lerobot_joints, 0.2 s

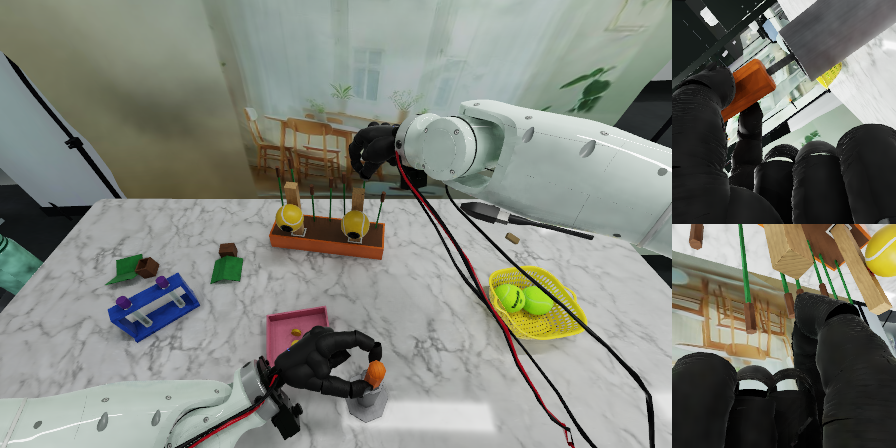R joints -12 -57 -1 -71 4 8 11, 630 -48 260, -5 64 -76, -100 -7 0, 0, tips 19 -139 188, 7 -147 181, -10 -130 105, 7 -131 92, 23 -123 99. L joints 43 -51 21 -90 -2 -29 47, 285 -64 163, -39 -92 1, 92 -39 -1, 17, tips -17 128 205, -27 161 189, -21 130 100, -12 126 85, 11 123 92. Camera 170 -11 611, 68 0 -74, 0 -100 0
{"right_j1.pos": -11.7, "right_j2.pos": -56.5, "right_j3.pos": -1.4, "right_j4.pos": -70.6, "right_j5.pos": 3.9, "right_j6.pos": 7.8, "right_j7.pos": 11.2, "right_grip.pos": 0, "right_thumb_x.pos": 19.3, "right_thumb_y.pos": -139.1, "right_thumb_z.pos": 188.5, "right_index_x.pos": 6.8, "right_index_y.pos": -146.7, "right_index_z.pos": 181.4, "right_middle_x.pos": -9.5, "right_middle_y.pos": -130.2, "right_middle_z.pos": 105.4, "right_ring_x.pos": 6.8, "right_ring_y.pos": -130.9, "right_ring_z.pos": 92.2, "right_little_x.pos": 23.3, "right_little_y.pos": -123.1, "right_little_z.pos": 99.0, "left_j1.pos": 43.4, "left_j2.pos": -51.2, "left_j3.pos": 21.4, "left_j4.pos": -90.0, "left_j5.pos": -2.4, "left_j6.pos": -28.7, "left_j7.pos": 47.4, "left_grip.pos": 19, "left_thumb_x.pos": -16.8, "left_thumb_y.pos": 128.1, "left_thumb_z.pos": 204.9, "left_index_x.pos": -27.0, "left_index_y.pos": 161.5, "left_index_z.pos": 188.6, "left_middle_x.pos": -20.7, "left_middle_y.pos": 129.6, "left_middle_z.pos": 100.0, "left_ring_x.pos": -11.7, "left_ring_y.pos": 125.6, "left_ring_z.pos": 85.5, "left_little_x.pos": 10.8, "left_little_y.pos": 122.6, "left_little_z.pos": 92.0}

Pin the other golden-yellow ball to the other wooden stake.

{"right_j1.pos": -11.7, "right_j2.pos": -56.5, "right_j3.pos": -1.4, "right_j4.pos": -70.6, "right_j5.pos": 3.9, "right_j6.pos": 7.8, "right_j7.pos": 11.2, "right_grip.pos": 0, "right_thumb_x.pos": 18.6, "right_thumb_y.pos": -138.8, "right_thumb_z.pos": 188.9, "right_index_x.pos": 6.8, "right_index_y.pos": -146.7, "right_index_z.pos": 181.4, "right_middle_x.pos": -9.5, "right_middle_y.pos": -130.2, "right_middle_z.pos": 105.4, "right_ring_x.pos": 6.8, "right_ring_y.pos": -130.9, "right_ring_z.pos": 92.2, "right_little_x.pos": 23.3, "right_little_y.pos": -123.1, "right_little_z.pos": 99.0, "left_j1.pos": 44.0, "left_j2.pos": -51.9, "left_j3.pos": 21.5, "left_j4.pos": -88.4, "left_j5.pos": -1.9, "left_j6.pos": -29.7, "left_j7.pos": 47.9, "left_grip.pos": 0, "left_thumb_x.pos": -17.2, "left_thumb_y.pos": 128.4, "left_thumb_z.pos": 204.8, "left_index_x.pos": -27.3, "left_index_y.pos": 161.9, "left_index_z.pos": 188.8, "left_middle_x.pos": -20.7, "left_middle_y.pos": 129.6, "left_middle_z.pos": 100.0, "left_ring_x.pos": -11.7, "left_ring_y.pos": 125.7, "left_ring_z.pos": 85.5, "left_little_x.pos": 10.8, "left_little_y.pos": 122.7, "left_little_z.pos": 91.9}
